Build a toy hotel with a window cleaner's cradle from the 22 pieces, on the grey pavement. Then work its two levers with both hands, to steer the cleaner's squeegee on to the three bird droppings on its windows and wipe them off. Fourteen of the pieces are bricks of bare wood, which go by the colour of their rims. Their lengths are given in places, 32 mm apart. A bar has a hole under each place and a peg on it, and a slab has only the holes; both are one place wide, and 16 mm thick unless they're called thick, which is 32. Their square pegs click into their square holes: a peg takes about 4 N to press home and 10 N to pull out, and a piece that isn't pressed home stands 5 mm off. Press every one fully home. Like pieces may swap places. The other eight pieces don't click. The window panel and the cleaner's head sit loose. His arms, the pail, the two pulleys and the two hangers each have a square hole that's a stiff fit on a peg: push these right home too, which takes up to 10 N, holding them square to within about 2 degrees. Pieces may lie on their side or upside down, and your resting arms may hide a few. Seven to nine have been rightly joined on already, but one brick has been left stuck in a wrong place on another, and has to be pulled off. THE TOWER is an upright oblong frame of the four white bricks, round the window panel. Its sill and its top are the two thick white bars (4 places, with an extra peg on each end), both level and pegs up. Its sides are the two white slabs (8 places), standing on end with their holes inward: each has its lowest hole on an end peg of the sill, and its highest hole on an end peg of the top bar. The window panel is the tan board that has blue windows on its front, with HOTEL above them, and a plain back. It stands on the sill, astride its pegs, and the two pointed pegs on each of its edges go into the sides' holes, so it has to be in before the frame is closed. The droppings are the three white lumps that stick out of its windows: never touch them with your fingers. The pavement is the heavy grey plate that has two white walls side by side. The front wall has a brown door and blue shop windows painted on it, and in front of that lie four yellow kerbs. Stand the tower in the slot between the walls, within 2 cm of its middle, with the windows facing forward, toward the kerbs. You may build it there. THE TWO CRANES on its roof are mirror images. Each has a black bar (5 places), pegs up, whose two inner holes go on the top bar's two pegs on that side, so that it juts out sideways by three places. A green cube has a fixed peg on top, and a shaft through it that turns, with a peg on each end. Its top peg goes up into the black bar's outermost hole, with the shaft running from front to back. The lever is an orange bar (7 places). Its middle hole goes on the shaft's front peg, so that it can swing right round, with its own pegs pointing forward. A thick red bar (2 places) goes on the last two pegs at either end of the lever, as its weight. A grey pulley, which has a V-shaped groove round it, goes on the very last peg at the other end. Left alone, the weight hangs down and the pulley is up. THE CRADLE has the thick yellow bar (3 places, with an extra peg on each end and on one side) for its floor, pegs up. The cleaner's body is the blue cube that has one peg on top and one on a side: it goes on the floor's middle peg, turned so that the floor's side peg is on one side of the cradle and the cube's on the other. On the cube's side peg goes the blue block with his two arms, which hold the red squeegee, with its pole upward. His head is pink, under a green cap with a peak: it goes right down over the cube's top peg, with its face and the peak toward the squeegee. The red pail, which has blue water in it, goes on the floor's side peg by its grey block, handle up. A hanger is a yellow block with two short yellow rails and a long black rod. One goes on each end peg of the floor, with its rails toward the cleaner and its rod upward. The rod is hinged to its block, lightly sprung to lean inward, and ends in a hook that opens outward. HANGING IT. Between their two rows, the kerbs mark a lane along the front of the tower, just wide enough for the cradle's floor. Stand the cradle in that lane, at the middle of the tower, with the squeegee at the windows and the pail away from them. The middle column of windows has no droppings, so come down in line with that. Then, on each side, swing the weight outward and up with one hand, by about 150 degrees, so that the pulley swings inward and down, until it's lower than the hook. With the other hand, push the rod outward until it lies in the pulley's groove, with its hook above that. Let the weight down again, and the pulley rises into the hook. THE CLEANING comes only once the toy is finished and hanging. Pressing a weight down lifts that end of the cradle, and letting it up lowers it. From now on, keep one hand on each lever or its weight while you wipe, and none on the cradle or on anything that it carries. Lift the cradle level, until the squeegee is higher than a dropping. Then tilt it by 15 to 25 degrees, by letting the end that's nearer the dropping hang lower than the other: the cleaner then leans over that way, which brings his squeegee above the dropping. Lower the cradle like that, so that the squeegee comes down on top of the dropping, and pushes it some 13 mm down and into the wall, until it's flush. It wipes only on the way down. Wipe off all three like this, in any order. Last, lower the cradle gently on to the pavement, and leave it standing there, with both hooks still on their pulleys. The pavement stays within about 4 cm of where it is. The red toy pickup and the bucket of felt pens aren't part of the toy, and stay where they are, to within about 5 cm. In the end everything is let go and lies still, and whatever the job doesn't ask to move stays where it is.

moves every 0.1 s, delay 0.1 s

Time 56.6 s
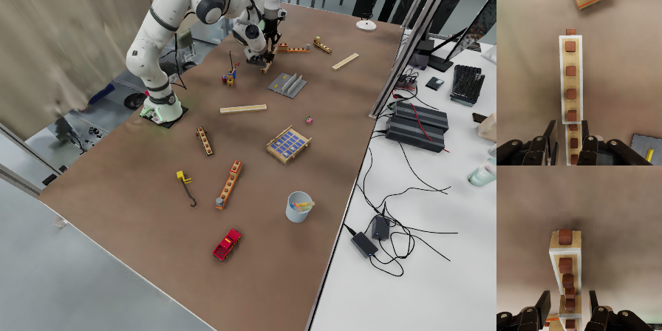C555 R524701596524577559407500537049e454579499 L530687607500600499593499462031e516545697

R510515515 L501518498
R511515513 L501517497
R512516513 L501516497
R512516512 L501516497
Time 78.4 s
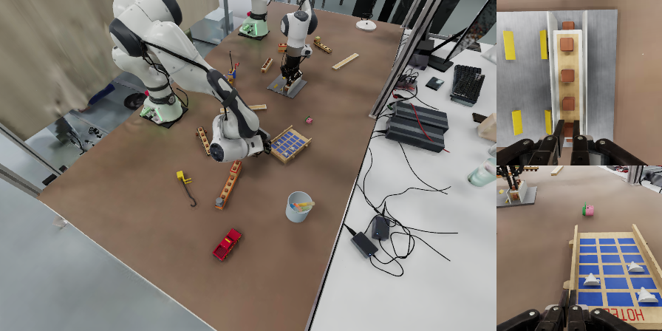C555 R524706426559554560571501429006e425575429 L556701535498600498583501445014e533587644

R499502500499500499494 L499503498
R498502500499500499494 L499502498
R498502500 L499502498
R498502500 L499502498
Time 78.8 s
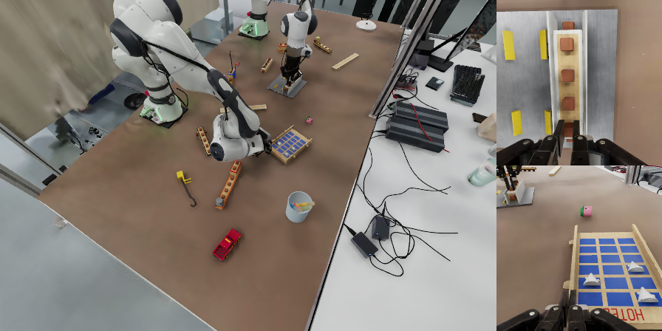C555 R524706426559554559570501429006e425575429 L556701535498600498583501445014e533588644

R497502500 L499501498
R497502500 L499501498
R497502500 L499501498
R497502500 L499501498
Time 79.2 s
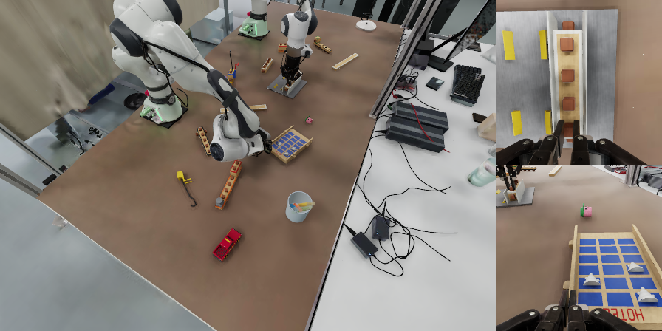C555 R525706426560554559570500429006e425575429 L556701535498600498583501445014e533588644

R497502500 L499501499
R497502500 L499501499
R498498501498500503494 L499501499
R499493502495500506494 L499501499
R500485503492500510494
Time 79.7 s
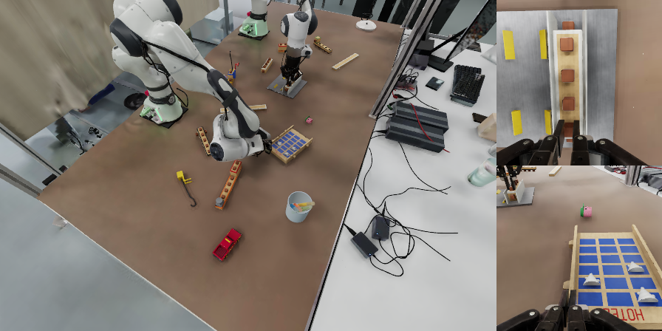C555 R525706426560555559570499429005e425574430 L556701535497600498583501445014e533588644

R501478505489500513494
R500477506491499512494
R498473507492499512494
R494474506493499511494
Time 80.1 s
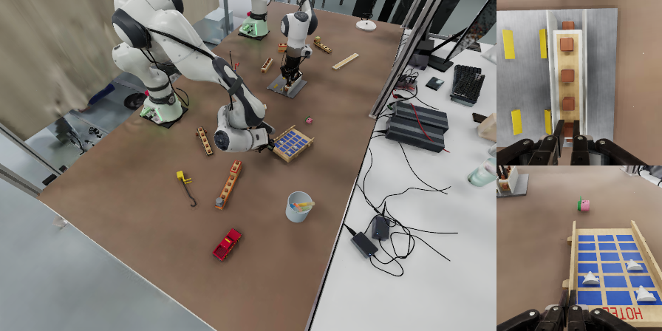C555 R527703427555565552570498429005e427570436 L556701535497600498583501445014e533588644

R492476504494500511494
R491478504495500510494
R491481503496500509494
R492482504496500508494
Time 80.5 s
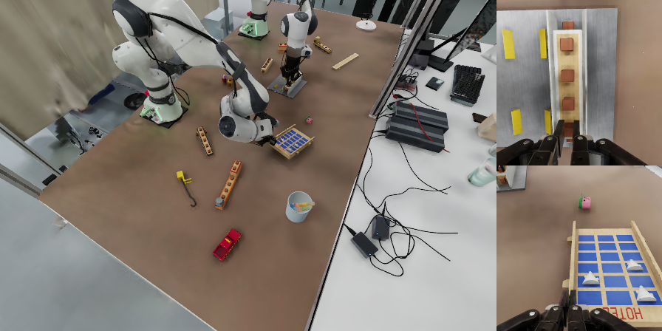C555 R527699428551571548570498429005e427566441 L556701535497600498583501445014e533588644

R493482504496500508494
R493481504496500509494
R493483503497500508494
R493486502498500506494
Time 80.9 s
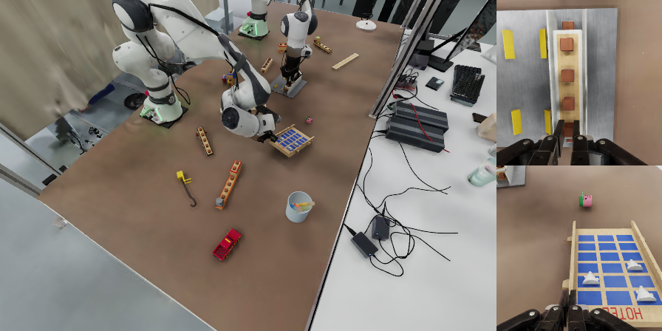C555 R528697429547575545571498429005e427564444 L556701535497600498583501445014e533588644

R492488501499500505494
R492490500500501504494
R493490500500501504494
R493490500500501504494
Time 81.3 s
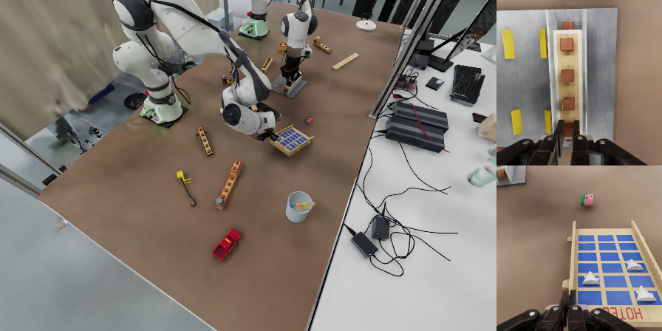C555 R527696429547576545571498430005e426562446 L556701534497600498583501445014e533588644

R494490501500500504494
R496491503
R498494504
R499497503
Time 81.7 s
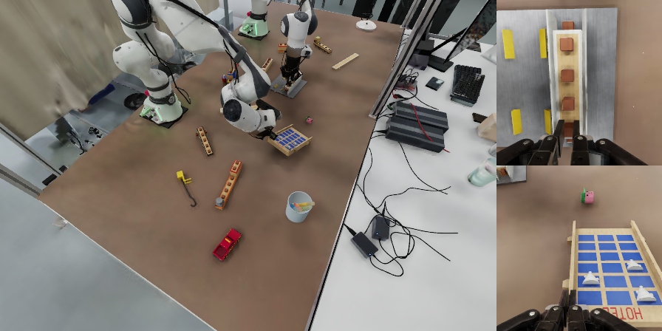C555 R526694429544578544571500429005e425561448 L556701534497600498583501445014e533588644

hold
hold
R501502499
R502502499
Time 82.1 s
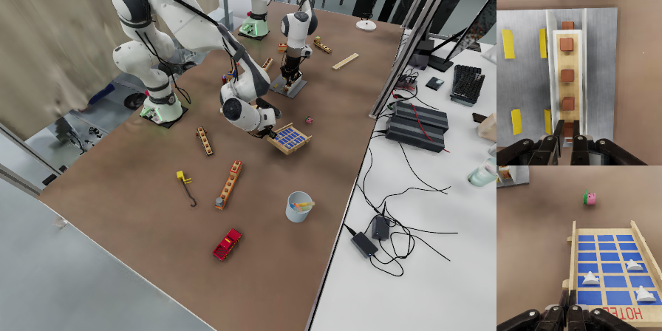C555 R525693429544578544571501429005e425560448 L556701534497600498583501445014e533588644

R502502500
R502501500
R502502500
R502501500
R502501500
R502501499
R501492501498499500494 L500501500500500500514
R500482502497498501494 L500500500
R501473505491495504494
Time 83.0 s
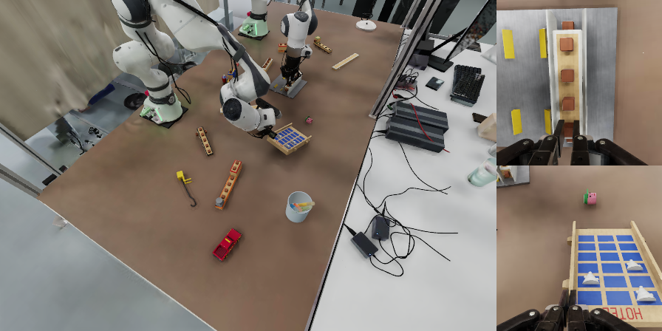C555 R525693429543579544572500430005e425560449 L556702534497600498583501444021e533588644

R501465509486494506494 L501499501500500500496
R500500500500500500494 L500500500500500500490
R500500500500500500494 L500500500500500500493
R495509495
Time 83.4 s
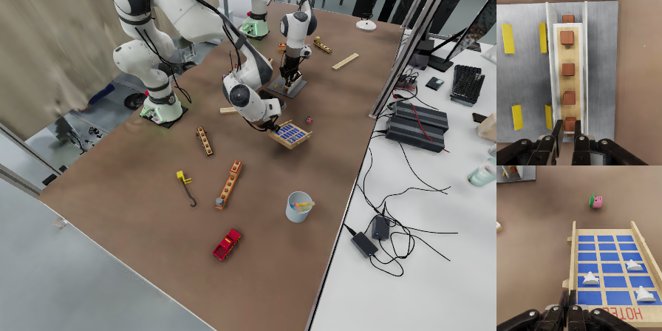C555 R526689431538582542575499433005e424558452 L555702533497600497583501444017e533589644

R496506495 L501496502
R499501497 L501496502
R501499498 L501496502
R501498498 L501496502
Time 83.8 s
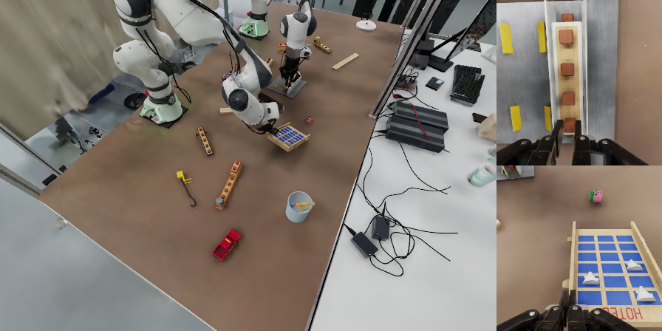C555 R525691430538583542574500433005e425559452 L555702533497600497583501444017e533589643

R501498498 L501496502
R501498499 L501496502
R502498499 L501497502
R502498500 L501497502
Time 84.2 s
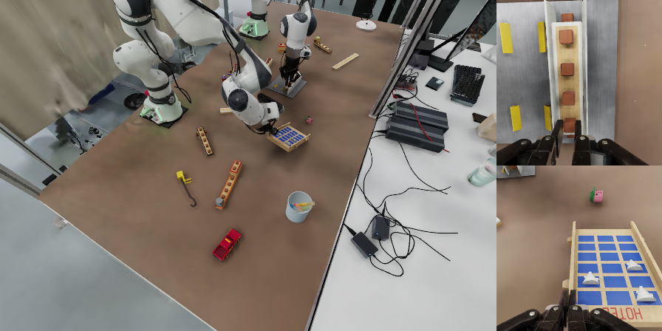C555 R525691430538582542575499434005e425559451 L555702533497600497583501444017e533589643

L501497502
L501497502
L501497502
L501497502
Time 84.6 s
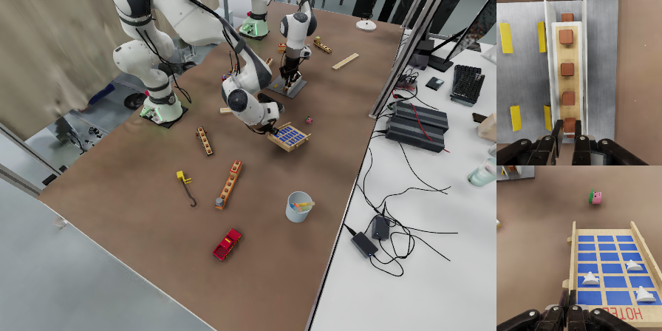C555 R525690430539582542575499433005e425559451 L555702533497600497583501444017e533589643

L501497502
R500490502498499501494 L501485502501500500532
R500481504495497502494 L501474502500500500532
R500473508489495505494 L501460502500500500529
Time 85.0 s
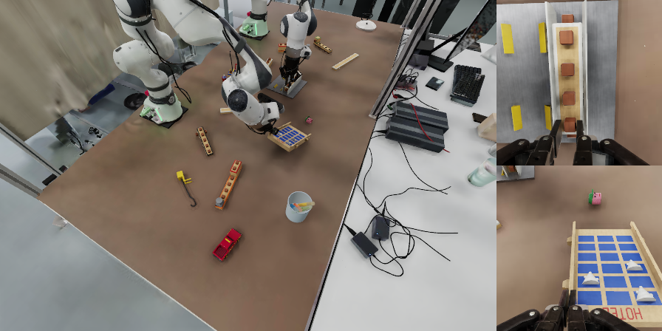C555 R526690430539582542575499434005e424558452 L555701533497600497583501444026e533588644

R499468513484492507494 L500452504500500500519
R499468518481492510494 L493459518500498500510
R498471519479492510494 L487471532499497501500
R495481513483495508494 L487486533499497501500
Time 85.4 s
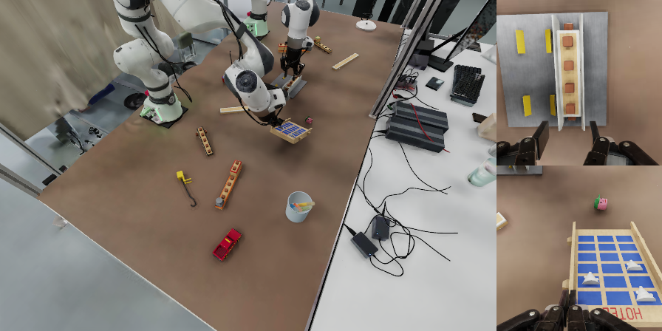C555 R528681433532588535581494441005e422555458 L555689533497600497582501443050e533583647

R493487510484497507494 L483498542498495501500
R493491506484497506494 L481504546497494502500
R494492506483497506494 L478508552497493502500
R496493505486498504494 L483505544497494502500
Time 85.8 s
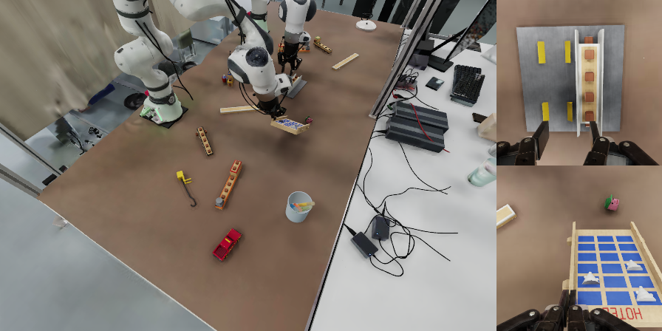C555 R528677437524594525586492449005e420552464 L551688542496600496583501444050e531574652

R497491508486498504494 L483503546497494501500
R498490508485498504494 L482502548496493501500
R498489510484497505494 L480503552496492501500
R499491508487498503494 L483501543496493501500
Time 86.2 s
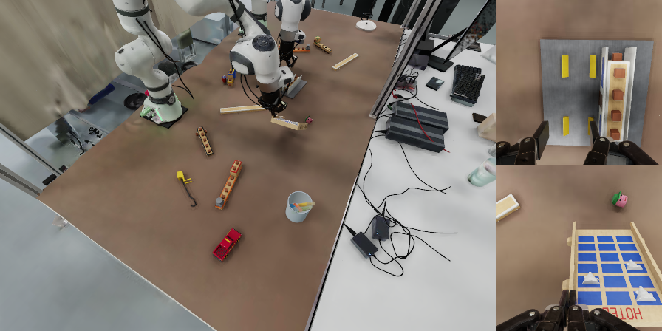C555 R528675440518597516589491454005e420551467 L547691552495600495585501447050e529567658

R499490510487498503494 L483501545496493501500
R498490510486497503494 L483501546496493501500
R498489512484497504494 L481503551496493501500
R498490511487498503494 L485501541496494501500
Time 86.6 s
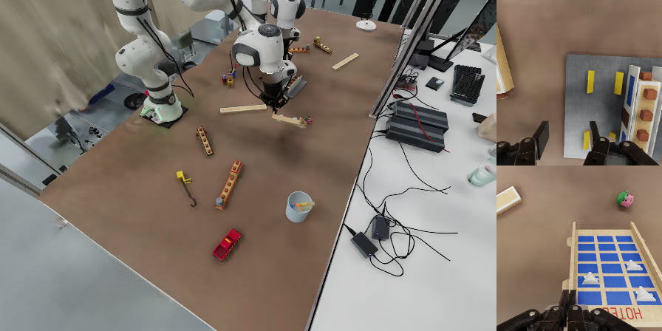C555 R529673443513599505591489461005e419550470 L541693564494600493587501450050e527561665

R498489513487498503494 L485500543496493501500
R498489513486497503494 L485500545496493501500
R499488514485496504494 L483502550496492501500
R500490512488497503494 L486500541496493500500
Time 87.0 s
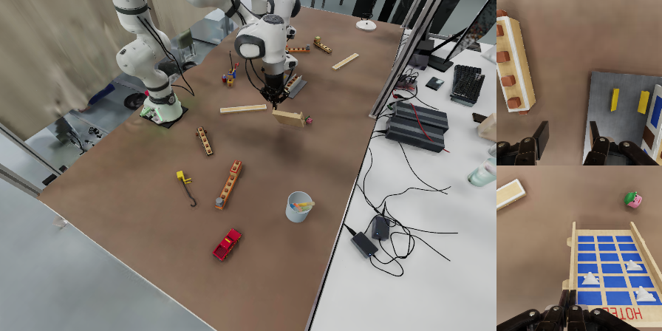C555 R528671448509599494594489467005e419550473 L536695575493599491588502453050e525556671

R502489513488497502494 L486500542496493500500
R504489513486497502494 L485500544495493500500
R505488516484496503494 L483501548495493501500
R505489514488497502494 L487499539496494500500
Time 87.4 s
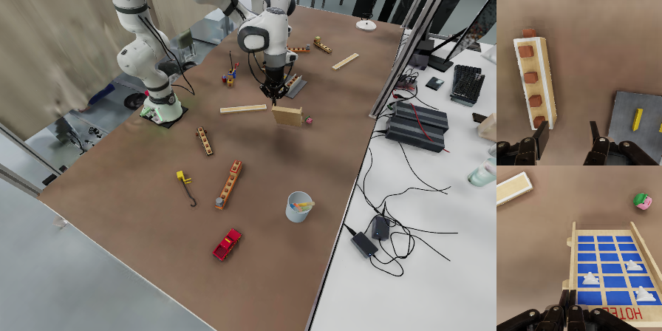C555 R528670451505599484596491473005e419549475 L531697585493599489590502457050e523553676

R507489519486496502494 L489499539496494500500
R508488522483494503494 L490498538496494500500
R508489527479492504494 L493498530496495500500
R510490534478491504494 L497496522497497499500
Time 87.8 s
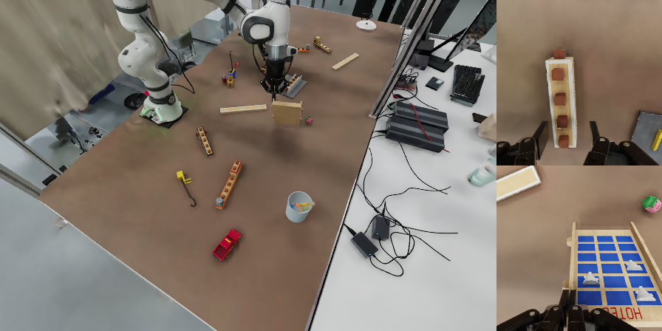C555 R527667457501596471598493481005e419549478 L527699594492599487592502461050e521550681

R511494526484494502494 L501494513497498498500
R513497523486495501494 L503494507497499499500
R513498517486496501494 L503495505497499499500
R514499516486495501494 L502496505497499499500
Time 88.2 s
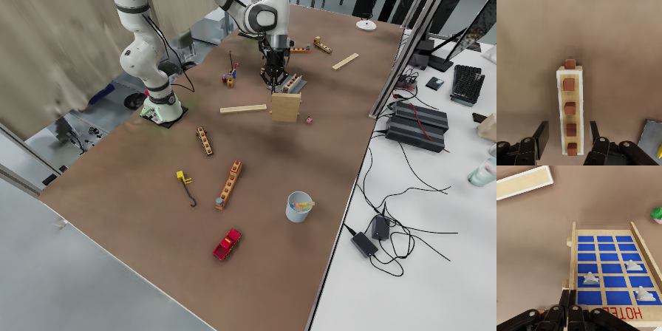C555 R527665465499591459599496489005e421550481 L527698596492599487592502461050e520549683

R514500515489496500494 L501496505
R514500515490497499494 L500497504
R513499513491497498494 L500497502
R513499512491497498494
